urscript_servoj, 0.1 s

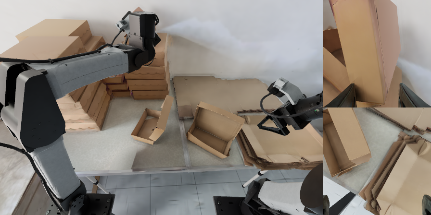R joints -39 71 70 -80 -28 -70, 216 -346 211, 40 28 -87, 56 -83 -1, 95. L joints -32 105 93 3 -41 -44, 514 79 363, 98 15 -11, 19 -77 61, 44. Camera -82 -12 572, 69 4 -72, 3 -100 -3
servoj([-0.6763, 1.2395, 1.2194, -1.4000, -0.4885, -1.2250]) # right
rq_move(9) # right
servoj([-0.5581, 1.8255, 1.6274, 0.0530, -0.7102, -0.7607]) # left
rq_move(142) # left

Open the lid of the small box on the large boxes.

rq_move(11) # right
servoj([-0.5795, 1.7700, 1.5725, 0.0308, -0.7168, -0.7650]) # left
rq_move(140) # left
